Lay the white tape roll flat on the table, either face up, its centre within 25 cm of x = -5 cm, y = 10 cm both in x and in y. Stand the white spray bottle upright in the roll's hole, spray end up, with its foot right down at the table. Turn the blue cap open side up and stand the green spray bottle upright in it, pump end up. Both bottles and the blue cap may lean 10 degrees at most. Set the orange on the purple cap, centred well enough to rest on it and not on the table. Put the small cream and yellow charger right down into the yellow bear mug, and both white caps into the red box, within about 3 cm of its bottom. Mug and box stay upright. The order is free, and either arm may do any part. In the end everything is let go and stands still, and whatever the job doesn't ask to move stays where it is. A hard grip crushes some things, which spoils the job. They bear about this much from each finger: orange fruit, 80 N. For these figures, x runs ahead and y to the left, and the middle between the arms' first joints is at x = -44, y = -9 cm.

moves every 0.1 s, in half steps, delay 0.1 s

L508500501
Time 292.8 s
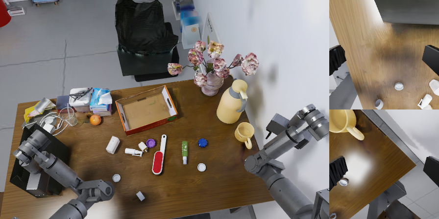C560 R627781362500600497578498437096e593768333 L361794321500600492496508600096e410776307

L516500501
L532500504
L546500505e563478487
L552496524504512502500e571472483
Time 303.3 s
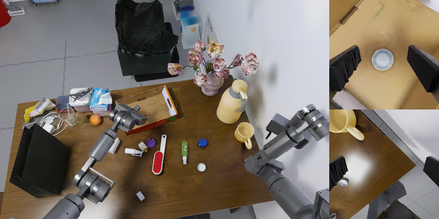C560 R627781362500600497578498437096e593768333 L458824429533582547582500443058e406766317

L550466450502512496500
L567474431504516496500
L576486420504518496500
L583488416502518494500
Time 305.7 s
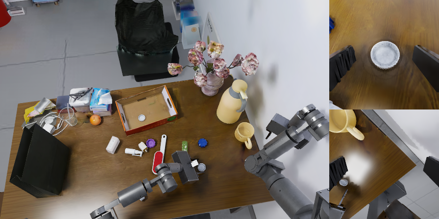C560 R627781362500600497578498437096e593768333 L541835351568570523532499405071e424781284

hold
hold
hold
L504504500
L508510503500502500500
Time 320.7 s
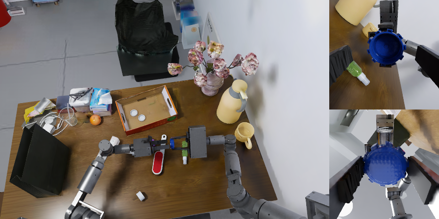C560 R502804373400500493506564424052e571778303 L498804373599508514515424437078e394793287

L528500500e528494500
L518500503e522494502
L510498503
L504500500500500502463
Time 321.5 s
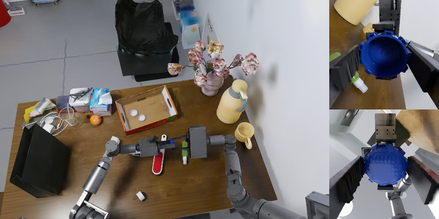C560 R502804373400500493506564424052e571778303 L504804373598510515517424437053e399792287

L500500500500500500490
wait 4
R500500500500500500519
R500500500500500500519
R500500500500500500506
hold
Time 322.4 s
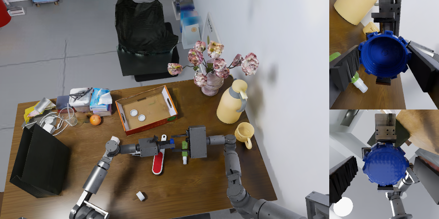C560 R502804373400500493506564424070e571778303 L504804373598510515517424437053e399792287

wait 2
R510500501 L498500500
R522500502 L496500500
R542500503 L491504491502502506490
R558500504 L487508485501502510490
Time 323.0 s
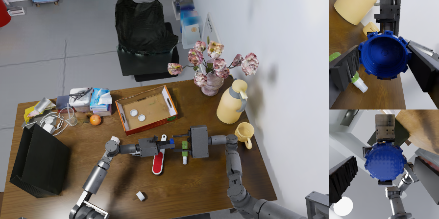C560 R505804373400500492506564424070e572778304 L503804372598510514517424437053e398792287

R548502506 L488518471502506524490
R530502504 L491528459501508536490
R514500503 L500534452503510544490
R504500502 L506540442504512552490
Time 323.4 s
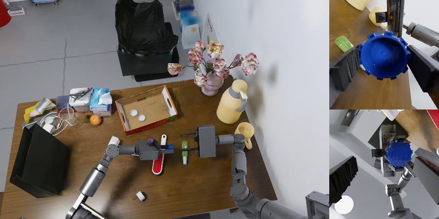C560 R514804374400500492506564424070e575780305 L501809365594532510530430435053e395793286

L508540442504512554490
L508538444504512554490
Re508508497 L508536442506514555490e551476518
Re510508497 L510534445504514552490e561474517
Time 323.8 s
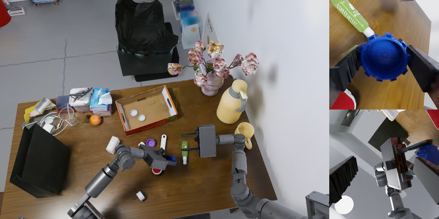C560 R514804374400500493506564424070e576780305 L502819352573568503550450430053e399789290

L510536445504512552490
L510534447504512552490
L508536442504512552490
L510534447504512552490
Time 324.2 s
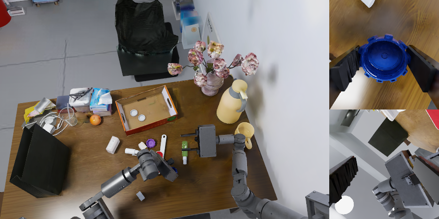C560 R514804374400500493506564424070e576781304 L503828338534594500559478422053e416780293

L508532450502512548490e577444512
L509524457503510540490e570446507
L504516472504506528490
L503510482503504518490
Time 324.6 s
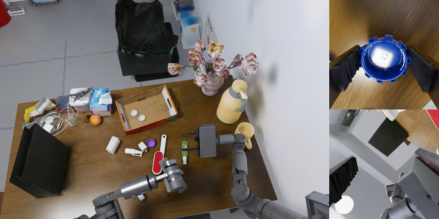C560 R514804374400500493506564424070e577781304 L505834330506600500557496418052e429772295

L503504492499502508490
Le497494510
Le493498510
hold
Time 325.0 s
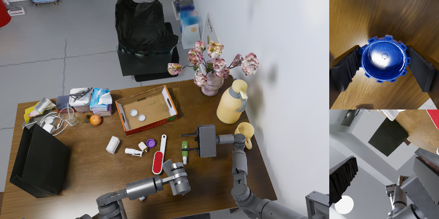C560 R514804374400500493506564424070e577781304 L505835328500600500556499417052e433768294

hold
hold
hold
hold
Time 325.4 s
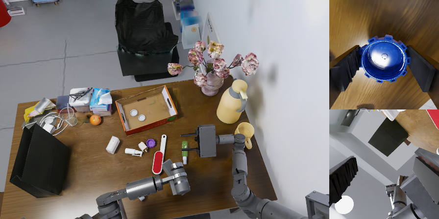C560 R514804374400500493506564424070e577781304 L505835328500600500556500417052e433768295

L500508500
L500516500
L498524500
L498526500e489500509
L498520500e489496515
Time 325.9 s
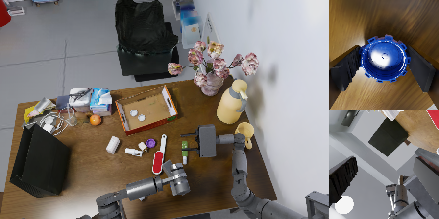C560 R514804374400500493506564424070e577781304 L505839328501600500557499417052e433769294

L498510502
L500504500502500500518
L500502500502500500518
L500500500500500500506
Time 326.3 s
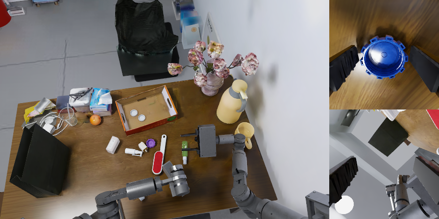C560 R514804374400500493506564424070e577781304 L505841328500600500556500417066e431768296

hold
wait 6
L500494500
L500488500
L498472500
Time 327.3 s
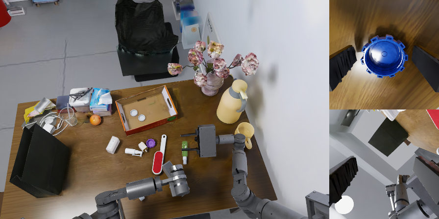C560 R514804374400500493506564424070e577781304 L505840328500600500556500417069e431768296

L494460500e490486525
L478458496496498506500e486484531
L458458495493498512500
L437464487489496515500
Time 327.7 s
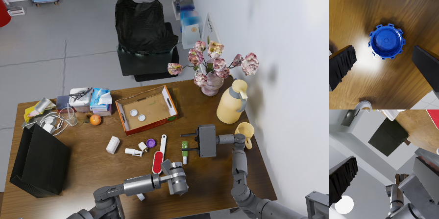C560 R514804374400500493506564424070e577781304 L501832327497600498557500418069e429766301

L417472482484494521500
L407480479482494523500
L400482476480492525500
L409490477482494523500
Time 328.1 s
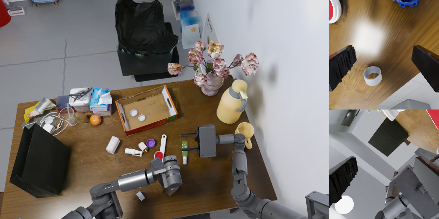C560 R514804374400500493506564424070e577781304 L482826322481597485560500420069e425767304

L413498477484494521500
L435508481489496513500e467514508
L457514485493498508500e471512506
L475514492498498506500
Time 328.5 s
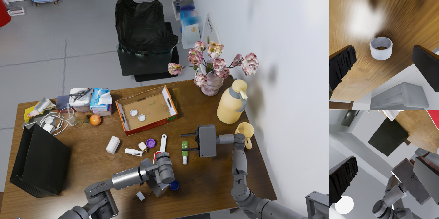C560 R514804374400500493506564424070e577781304 L466826318469591474563499422069e419770305

L490516495
L496510498
hold
hold
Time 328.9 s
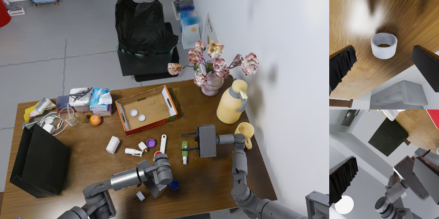C560 R514804374400500493506564424070e577781304 L463828317468591473564500423069e417772305

hold
L498506500
L496512498
L492524493
L491536491
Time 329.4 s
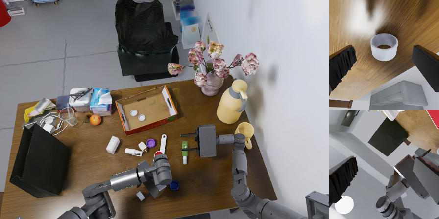C560 R514804374400500493506564424070e577781304 L463830316468591473564500423069e416772304

L491534491
L490530493498502500500
L492524495
L492518495
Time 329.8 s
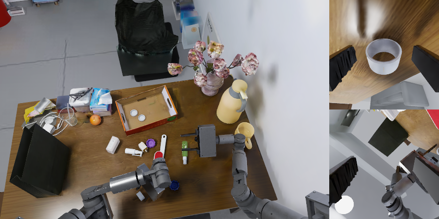C560 R514804374400500493506564424070e577781304 L461837315468591473563499422069e414775302

L494514496
L496510498
L498504500500500500466e495496508
L500500500500500500466e497494510
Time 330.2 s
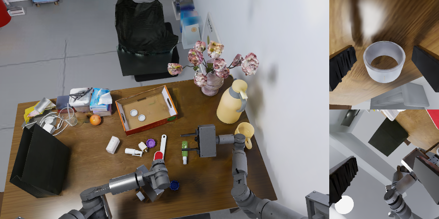C560 R514804374400500493506564424070e577781304 L460840314468591473563499422046e413776302

L500500500502500502490
L500500500500500500493
L500500500500500500493
L500500500500500500493
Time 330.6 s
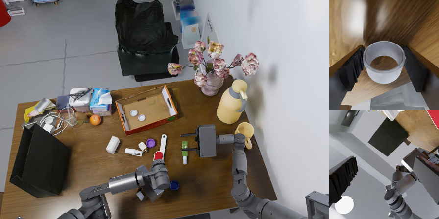C560 R514804374400500493506564424070e577781304 L460840314468591473563499422044e412776303

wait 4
L500492500
L500484500
L500472502502500500490
L500464502506498498490
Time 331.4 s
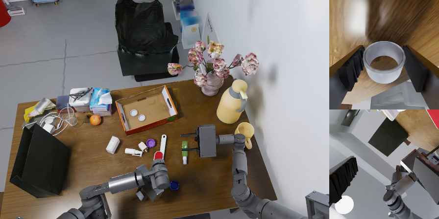C560 R514804374400500493506564424070e577781304 L460837314467591473563500422044e411776303

L497468508515494491490
L495474514523492484490
L491486517534488479490
L488500521540486475490
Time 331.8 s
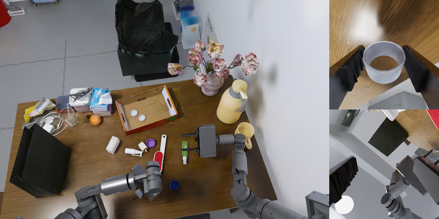C560 R514804374400500493506564424070e577781304 L460831317477596486567505426044e404779302

L486504523540486471490
L484506523542484471490
L482506521542484473490
L483506519542484473490
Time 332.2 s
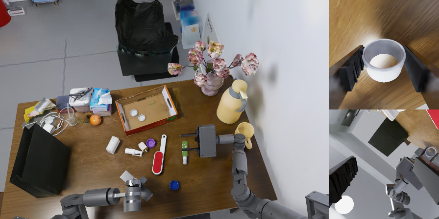C560 R514804374400500493506564424070e577781304 L457831323502598522579512440044e384789293

L482506521542484473490e420540424
L483506519542486471490e420538414
L483506519544484471490
L481508519542484473490
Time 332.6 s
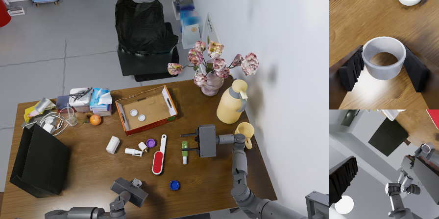C560 R514804374400500493506564424070e577781304 L455831329517584552587512453043e368795280

L483508519542486473490
L481508517542484475490e444510421
L483506517536486477490e463508431
L485508513532488478490
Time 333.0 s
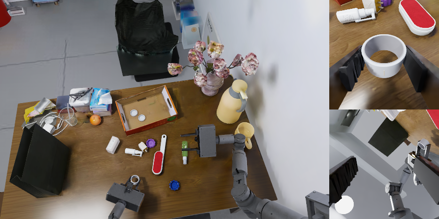C560 R514804374400500493506564424070e577781304 L452831334525557578594505467043e355797267

L489506509521492486490
L494504506513496493490
L498500504506498496490
hold
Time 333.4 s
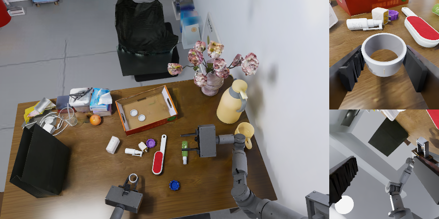C560 R514804374400500493506564424070e577781304 L450832336525543587596500473043e351797261

hold
hold
L500508500
L500516500
L500524500
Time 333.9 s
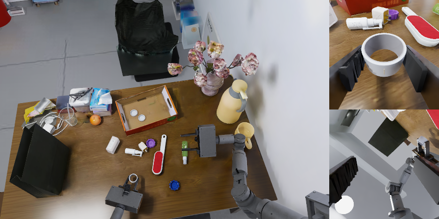C560 R514804374400500493506564424070e577781304 L450833336525542587596500473043e351797261

L498532500
L498526500
L500520500
L500512500
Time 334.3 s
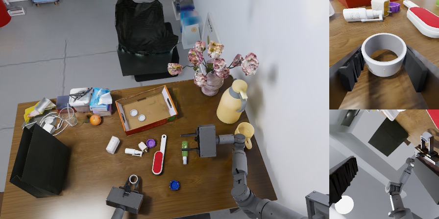C560 R514804374400500493506564424070e577781304 L450839336525542587596500473043e351797261

L500508500
L500504500500498500519
L500500500500498500519
L502500498500500500507
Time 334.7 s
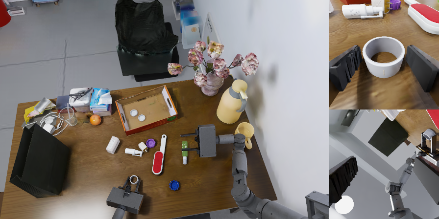C560 R514804374400500493506564424070e577781304 L450840336524542587596500473061e352798261

hold
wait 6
L498492500
L498484498
L500472500500498500500
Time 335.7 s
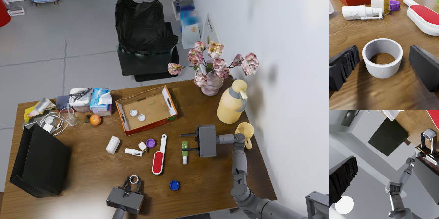C560 R514804374400500493506564424070e577781304 L450839336524542587596500473061e352798261

L500462502498496498500
L506458521494484496500
L513456539490474493500
L521462562487464489500
